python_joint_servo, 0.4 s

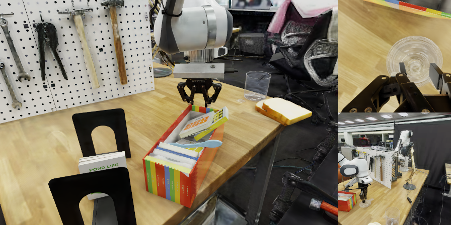R joints 48 50 -42 -118 57 144 20, 547 17 42, -2 -3 -100, 82 57 -4, 40. Camera 125 516 393, 66 -57 -49, -67 -74 -3
arm.servo_j([0.845, 0.876, -0.741, -2.068, 0.989, 2.507, 0.351])
arm.gripper.move(0.040)

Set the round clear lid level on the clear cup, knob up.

arm.servo_j([0.812, 0.891, -0.702, -2.059, 1.036, 2.552, 0.305])
